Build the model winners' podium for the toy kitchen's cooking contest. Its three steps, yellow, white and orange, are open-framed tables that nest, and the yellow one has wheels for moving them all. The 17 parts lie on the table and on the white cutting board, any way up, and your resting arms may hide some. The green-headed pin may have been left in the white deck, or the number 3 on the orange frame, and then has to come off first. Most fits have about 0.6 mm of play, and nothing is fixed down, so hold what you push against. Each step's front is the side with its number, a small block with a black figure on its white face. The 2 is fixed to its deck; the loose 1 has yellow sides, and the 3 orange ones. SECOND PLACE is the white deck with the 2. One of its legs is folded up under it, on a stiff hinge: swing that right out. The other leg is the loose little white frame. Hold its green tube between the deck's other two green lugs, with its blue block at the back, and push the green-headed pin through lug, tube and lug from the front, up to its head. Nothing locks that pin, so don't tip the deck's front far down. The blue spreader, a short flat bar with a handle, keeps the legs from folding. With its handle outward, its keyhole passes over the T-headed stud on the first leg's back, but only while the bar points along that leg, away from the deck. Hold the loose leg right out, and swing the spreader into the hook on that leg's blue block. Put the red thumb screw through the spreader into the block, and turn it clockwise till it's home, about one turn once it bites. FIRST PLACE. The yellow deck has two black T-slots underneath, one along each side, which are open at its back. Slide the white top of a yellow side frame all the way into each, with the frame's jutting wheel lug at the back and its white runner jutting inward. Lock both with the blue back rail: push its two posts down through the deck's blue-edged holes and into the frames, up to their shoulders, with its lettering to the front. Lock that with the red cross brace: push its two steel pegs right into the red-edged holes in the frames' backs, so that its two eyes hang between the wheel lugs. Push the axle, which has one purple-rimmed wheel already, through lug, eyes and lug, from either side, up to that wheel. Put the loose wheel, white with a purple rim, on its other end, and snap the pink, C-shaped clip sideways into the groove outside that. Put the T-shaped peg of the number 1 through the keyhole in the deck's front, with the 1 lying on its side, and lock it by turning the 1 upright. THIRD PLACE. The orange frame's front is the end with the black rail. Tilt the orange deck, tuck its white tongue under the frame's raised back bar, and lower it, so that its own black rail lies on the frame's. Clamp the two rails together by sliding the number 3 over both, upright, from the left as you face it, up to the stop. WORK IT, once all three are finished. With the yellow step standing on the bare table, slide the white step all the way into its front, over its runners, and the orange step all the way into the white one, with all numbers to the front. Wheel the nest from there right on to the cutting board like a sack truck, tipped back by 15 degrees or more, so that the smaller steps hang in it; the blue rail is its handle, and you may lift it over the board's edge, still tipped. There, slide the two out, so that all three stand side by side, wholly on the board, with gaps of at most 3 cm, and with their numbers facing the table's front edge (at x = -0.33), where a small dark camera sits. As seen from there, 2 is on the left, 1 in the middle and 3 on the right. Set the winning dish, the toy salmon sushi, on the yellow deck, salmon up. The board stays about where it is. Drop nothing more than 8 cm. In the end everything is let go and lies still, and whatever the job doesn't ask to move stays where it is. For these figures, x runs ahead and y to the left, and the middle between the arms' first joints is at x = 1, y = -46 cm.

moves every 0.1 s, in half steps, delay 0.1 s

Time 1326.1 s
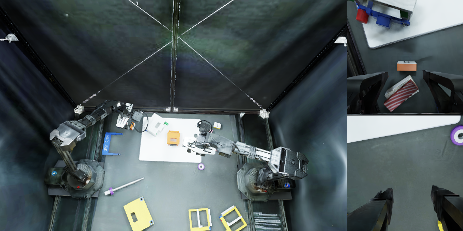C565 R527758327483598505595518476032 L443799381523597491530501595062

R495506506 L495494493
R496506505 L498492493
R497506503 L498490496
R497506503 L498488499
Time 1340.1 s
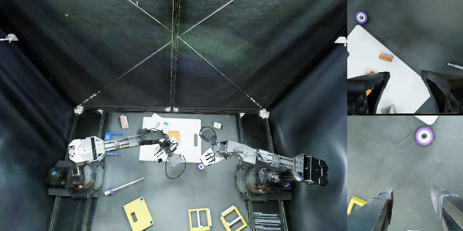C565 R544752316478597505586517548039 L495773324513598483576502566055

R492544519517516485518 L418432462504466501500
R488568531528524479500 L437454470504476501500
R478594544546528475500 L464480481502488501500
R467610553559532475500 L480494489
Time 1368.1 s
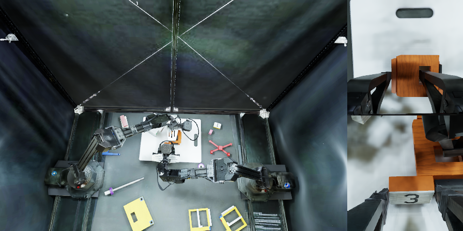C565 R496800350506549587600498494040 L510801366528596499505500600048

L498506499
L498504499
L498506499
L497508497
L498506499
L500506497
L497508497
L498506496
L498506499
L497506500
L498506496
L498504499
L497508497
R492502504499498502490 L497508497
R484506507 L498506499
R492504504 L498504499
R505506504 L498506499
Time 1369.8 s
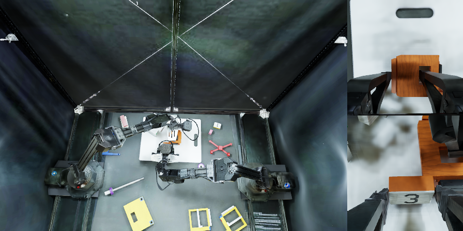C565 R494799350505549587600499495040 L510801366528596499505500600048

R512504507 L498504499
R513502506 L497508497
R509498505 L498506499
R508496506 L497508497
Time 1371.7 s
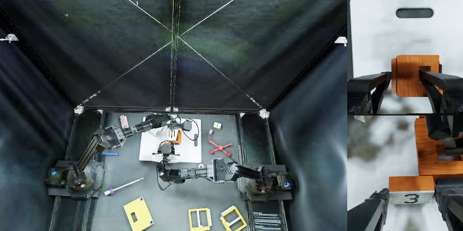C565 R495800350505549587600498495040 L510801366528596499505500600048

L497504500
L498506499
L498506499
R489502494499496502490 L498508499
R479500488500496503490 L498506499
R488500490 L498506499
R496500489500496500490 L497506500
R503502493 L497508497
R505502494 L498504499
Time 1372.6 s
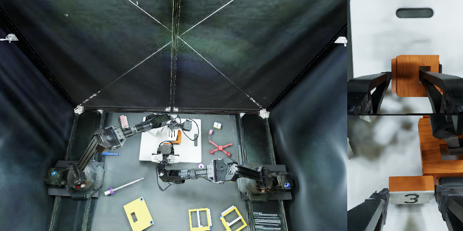C565 R495800350504549587600499496040 L510801366528596499505500600048

R502500494 L498506499
R501502496 L497506500
R500502500 L498504499
R500504503500500500490 L498506499
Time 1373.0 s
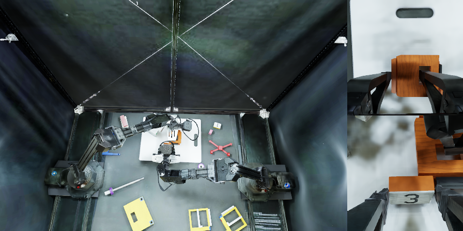C565 R495800349504549587600499496040 L510801366528596499505500600048

R500504503 L498504499
L498506499
L498506499
L498506499
L498508499
L498504499
L498506499
L497506497
L498504499
L498504499
L498506499
L498506499
L498508499
L498504499
R493502505499502502490 L498506499
R490502512 L498508499
R496502512 L498506499
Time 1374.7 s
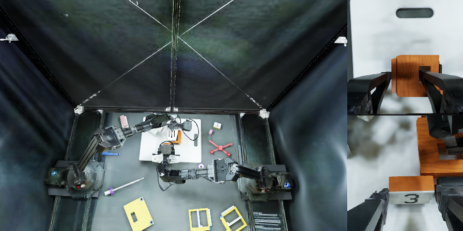C565 R495800350503549587600500497040 L510801366528596499505500600048

R507500511 L498506496
R511498506 L498506499
R513500506 L497508497
R511498506 L498506499
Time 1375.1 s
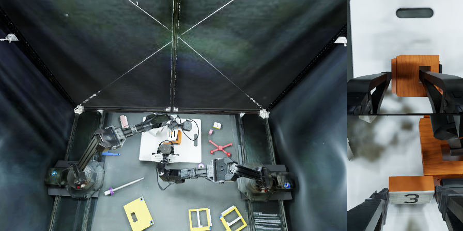C565 R494800350503549587600500496040 L510801366528596499505500600048

R506494505 L498504499
R503492503 L498506499
R501492498 L498506499
R504492501 L497508497
R503492500 L498506499
R504492501 L497508497
R503492500 L498506499
R503492500 L498504499
R503492500 L498508499
R503494500 L498506499
R503492500 L497506497
R504492501 L498506499
R503492500 L498504499
R503492500 L498506499
R503492500 L497508497
R503494500 L498506499
R503492500 L498504499
R503492500 L498506499
R506492499 L498506499
R510492498 L498506499
R508492499 L497506497
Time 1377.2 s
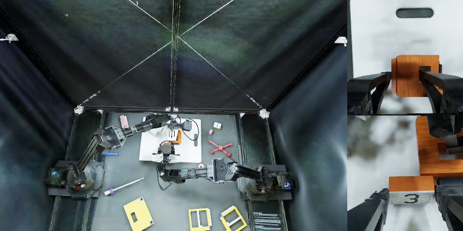C565 R495801350504549587600499496040 L510801366528596499505500600048

R506492499 L498506499
R501490498 L498506499
R498490499 L498504499
R498492499 L498508499
R498490499 L497508497
R498490499 L498508499
R498490499 L498504499
R498490499 L498504499
R498490499 L498506499
R498492499 L498506499
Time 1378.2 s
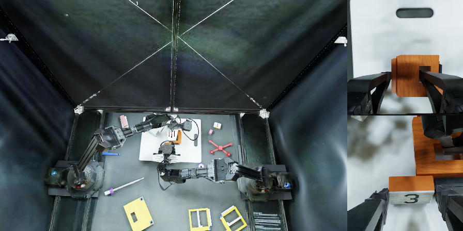C565 R496800350504549587600499496040 L510801366528596499505500600048

L498506499
L498506499
L498506499
L498506499
L497508497
L498506499
L498506499
L498506499
R504502498 L498506499
R507502501 L497508497
R512502502 L498506499
R512500502 L498506499
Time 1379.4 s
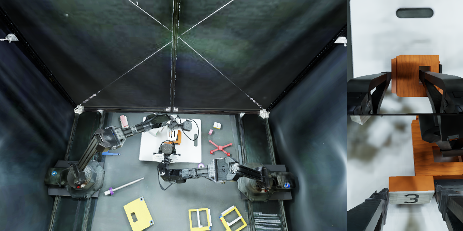C565 R496799350504550587600500496040 L510801366528596499505500600048

R512502502 L498504499
R514502501 L498506499
R514502501 L497506500
R517502501 L497504500
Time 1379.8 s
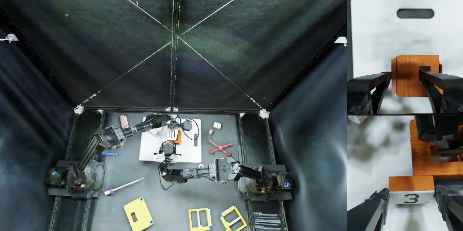C565 R497799350503550587600500497040 L511801366528596499504500600048

R519502502 L497506497
R519502502501502496490 L494508501
R517502504 L494506501
R517502508 L493506502
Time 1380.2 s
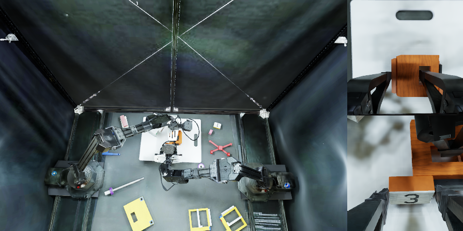C565 R498799349502550587600500498040 L511801365529596499504500600048

R513502506 L493504502
R512502507501506498490 L492506504
R512500507 L492504504
R512500507 L492506504
R512500507 L492506504
R512502507 L492508501
R512502507 L490506502
R512500507 L492506501
R512502507 L492506504
R512502507 L490506502
R511502506 L490506502
R511502506 L490508502
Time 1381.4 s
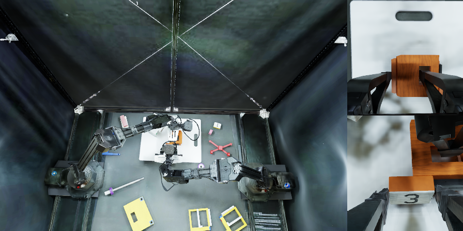C565 R498799349502550587600500498040 L512801365529596499504500600048

R509502508 L491504505
R509502508 L489508504
R509500508 L489506504
R511500509 L489506504
R509502508 L489508504
R509502508 L491506505
R509502508 L490506502
R509500508 L489508504
R509500508 L491506505
R509502508 L489506504
R514510511501504496490 L490506502
R520516514501504493490 L489506504
R523518513501506493490 L489506504
R521518515499506494490 L491506505
R520518514499506494490 L491504505
R518520512499504494490 L489506504
R519520515501504496490 L489506504
R516518513501504496490 L489506504
R516518515501504496490 L489506504
R516518513501504496490 L491504505
R514518514501504496490 L489506504
R514516514501504496490 L491504505
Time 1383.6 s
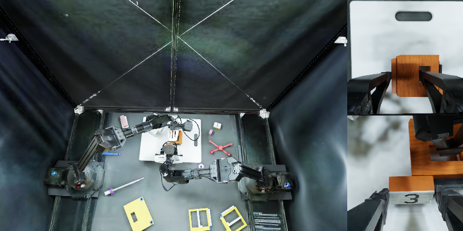C565 R499800349502550587600500497040 L512801365529596499504500600048

R510512510 L491506505
R503504505501502498490 L489508504
R502506507 L491506505
R501506506 L489504507
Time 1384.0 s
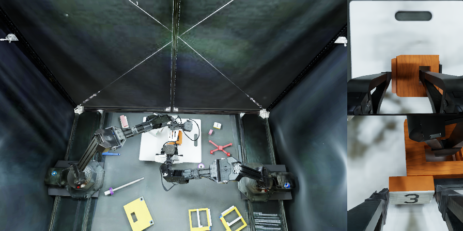C565 R499800349504550586600499496040 L512801365529596499504500600048

R501506506 L491504505
R501506506 L491506505
R501504508 L491504505
R501504508 L491506505
R499504507 L491506505
R499504507 L489506504
R499504507 L491506505
R501506508 L491506505
R501504506 L489506504
R501506506 L491506505
R501506508 L491506505
R501506506 L491506505
R505504509 L487504507
R511506512 L484504507503502503490
R515504504501498498490 L484504510
R518504497 L487502510
R519502495498498499490 L487502510
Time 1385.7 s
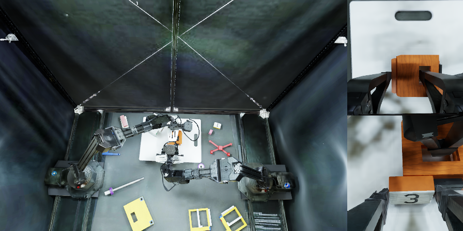C565 R500800349503550587600499497040 L511801365529596499504500600048

R523502498 L487502510
R521502496 L485502509
R521502496 L487502510
R521502496 L487502510
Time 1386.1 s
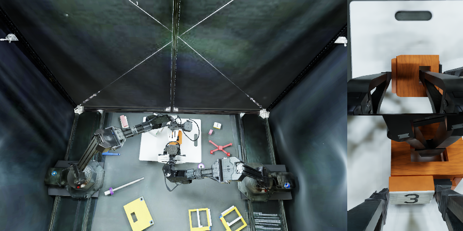C565 R503800349503550587600498497040 L511801365529596499504500600048

R521502496 L487502510
R519502495 L482502509
R519502495 L482502509
R519502495498498499490 L481504508
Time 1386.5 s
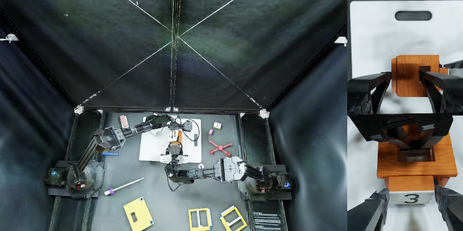C565 R506800349504550587600499497040 L511801365529596499504499600048

R519502495 L481502508
R517500495 L484504507
R519500495 L482502509
R517500495 L481502511
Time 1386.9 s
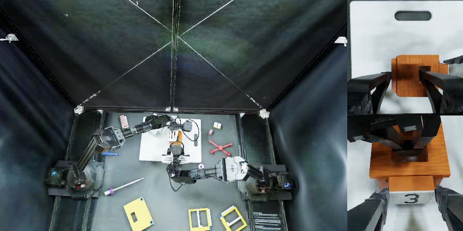C565 R508800348502551586600499498040 L511801365530595499504499600048

R517500498 L479502514
R515500504 L483504512
R515500507501504498490 L486504511
R515500507 L484506513
R513500506 L484506510
R515500507 L483506512
R515502507 L484506513
R515500507 L484506513
R516500505 L483506512
R515500504 L484506510
R515500507 L484506510
R515500507 L484506510
R515500507 L484506510
R515500507 L484506513
R516500505 L484506513
R515502504 L483506512
R517502508 L483504512
R517500508 L483502512
R504502501500500500518 L496502505502502501514
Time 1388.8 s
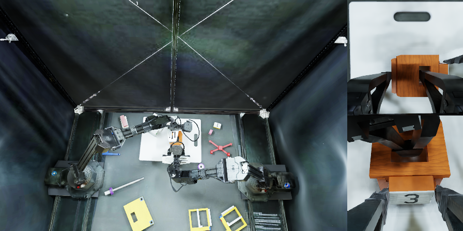C565 R508800348501551586600499499040 L512801364530595499504500600048

R489502494502496501518 L508504499498500499512
R492496491500498503515 L507504498500500500510
R492492491 L511492499
R494486479 L503470503
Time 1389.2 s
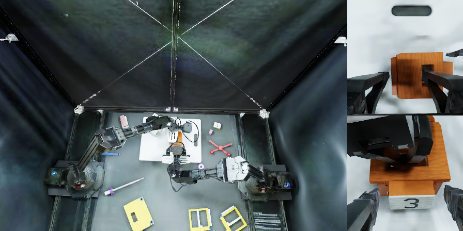C565 R508799348501550586600499499056 L511804364528596498504501600058

R492482465 L489456507501498496500
R501482432497496500469 L481426505502498494470
R507482405496492499469 L473400501503498493470
R516482369492486501481 L459366493507498488481
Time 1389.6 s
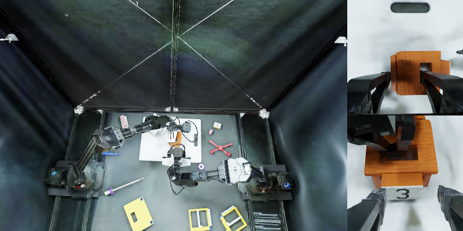C565 R509796342501551586600500498036 L508801363526596497504502600047

R524488347489484501500 L445348479508498483481
R535488333487482503500 L427338464511500480482
R546490329486480501500 L413340452511500480490
R563494333484480500500 L396354444511498480490
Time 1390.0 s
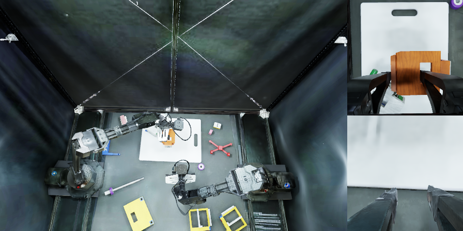C565 R511792321494555583600502506025 L499783360531595500504499600047

R577494338486480499500 L385368438511500480490
R591494347486480499500 L395392420505496478490
R600494354487478497500 L408412407498490477490
R615502364487478494500 L454438391482472478490
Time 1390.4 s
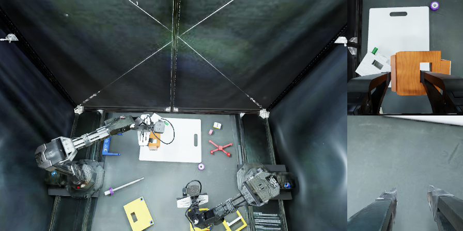C565 R522790292484562577598504517025 L480761349540592506502493600047

R625510375488478493500 L494456377468460479490
R636524389488478493500 L530472365453450482490
R645536401489476491500 L543476358443444485490
R655540420490476490500 L545478356438442491490
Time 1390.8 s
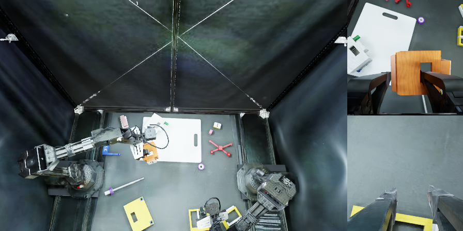C565 R545790267475570567595505530025 L476753327549587499472516595047

R661542435493476489500 L539476354437442495490
R668542458496478489500 L528476351436442500490
R672542475499478489500 L523474351435444504490
R652536494499482492500 L511474350434446508490
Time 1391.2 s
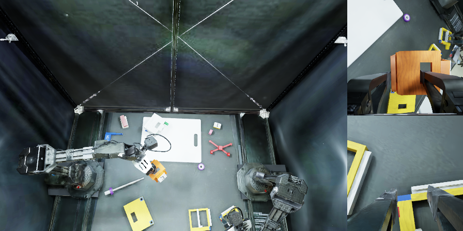C565 R572795255470575559591503542025 L482751302553584485440549563047

R630530508502484491500 L504470352434448511490
R584522514502490494500 L495472354435448517490
R550518515505494497500 L485470354434450521490
R523514513 L475472356436452525490
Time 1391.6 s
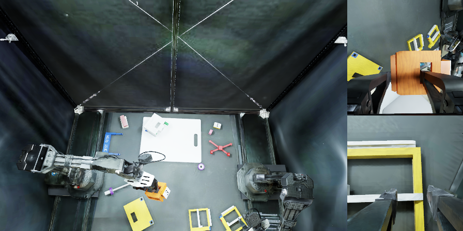C565 R590798254468577555587501550025 L482748279553580472421559519047

R511512512 L468472361436452531490
R510512510 L462492369443456536490
R507512511 L460508380449460541490
R507512511 L460552413469470542490
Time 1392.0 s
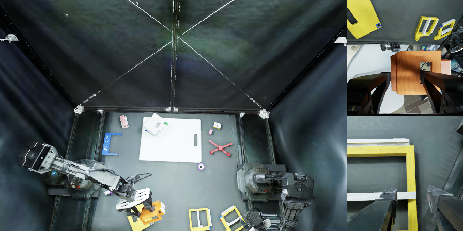C565 R592798254468577555587500550025 L476745253548576456413536467047

R507512511 L460590444486480543490
R508510509 L457630480503490541490
R508510509 L453654501512496543490
R507512511 L442662515518500545490
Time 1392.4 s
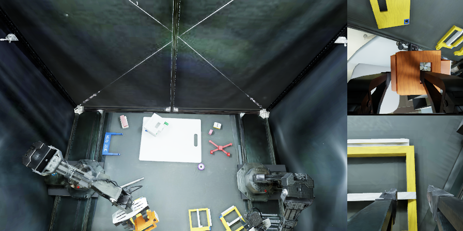C565 R592798255468577555587500550025 L469762245533583456412511454047

R508510509 L431660521519500546490
R508510509 L422646527519500544490
R505510509 L416636530518502541490
R508512509 L431600521513502531490
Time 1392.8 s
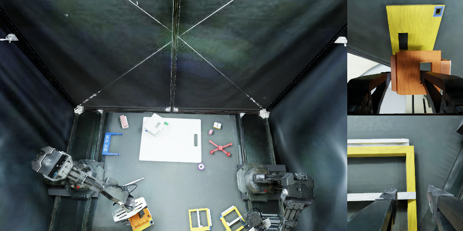C565 R592798255468577556587500550025 L458789249509594466411492454047

R507512511 L446570516510500523490
R508510509 L467540506506500512490
R508510509 L468536508506502512490
R504510508 L472530509507504511490
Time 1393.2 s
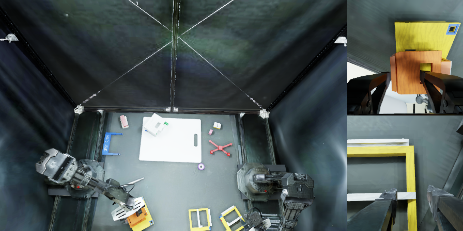C565 R592798255468577556587500550025 L454795251504595468413488453047

R502510504503502500500 L477526510507504511490
R503510505 L475526508507504511490
R503510505 L477526510507504511490
R503510505 L475526508507504511490
R503510505 L475526508507504511490
R503510505 L477526510507504511490
R503510505 L477526510507504511490
R503510505 L477526510507504511490
R503510505 L475526508507504511490
R503510505 L477526510505504509490
R503510505 L475526508507504511490
R503510505 L476526511507502511490
R503510505 L475526508507504511490
R503508505 L476526511507504511490
R503506505 L475526508507504511490
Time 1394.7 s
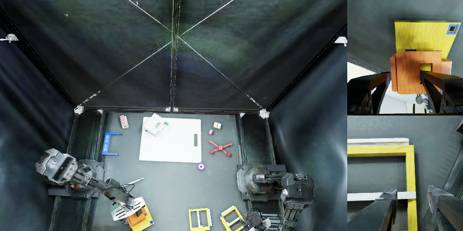C565 R592799255468577556587500550025 L454795251504595468413487453047

R502506504 L477526510505504509490
R502504504 L477526510505502509490
R502504504 L477526510507502511490
R502504504 L474526510507502511490
R502504504 L477526510505504509490
R502504504 L475526508507504511490
R502504504 L475526508507504511490
R502504504 L477526510505504509490
L475526508507504511490
L476526511507504511490
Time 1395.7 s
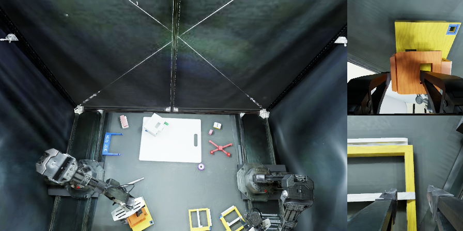C565 R593799255468576556587500549025 L454795251504595468413487453047

L477526510505504509490
L476526511507504511490
L477526510507504511490
L475526508507502511490
L475526508507502511490
L477526510505504509490
R497504510504498498500 L472522509507504511490
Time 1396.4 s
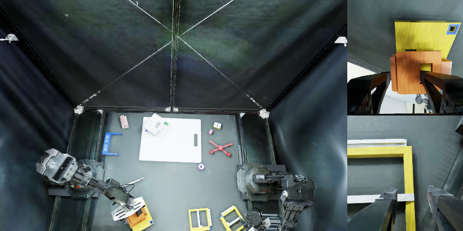C565 R593800255468576557587500549025 L454795251504595468413487452047

R491512521507496498500 L468518510508504512490
R487520526 L482490509505502507490
R483526525 L499464504502500501490
R483530525 L512446504500500497490
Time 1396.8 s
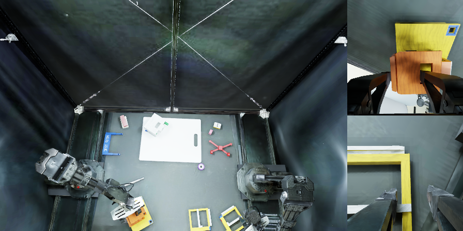C565 R592802258468575558586498551025 L452795252501595470413486453047

R483530525503500500500 L527430504498502490490
R484524520 L547446525501510486490
R487518516 L560466546507516485490
R491512511 L582486577514528480490
